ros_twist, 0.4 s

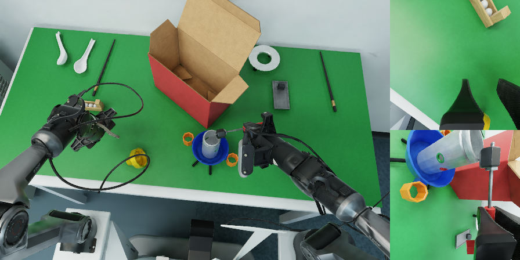R 263 -122 172, 68 45 -58, 60 11 79, 14. L 263 283 85, 29 2 -96, 72 -67 20, 43. Camera -30 1 861, 38 2 -93, 7 -100 0

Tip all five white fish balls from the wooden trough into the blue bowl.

right_twist: {linear: {x: 0.000, y: -0.002, z: 0.000}, angular: {x: -0.01, y: 0.00, z: -0.01}}
right_gripper: {position: 0.000}
left_twist: {linear: {x: 0.051, y: 0.033, z: -0.002}, angular: {x: 0.40, y: -0.26, z: -0.49}}
left_gripper: {position: 0.042}
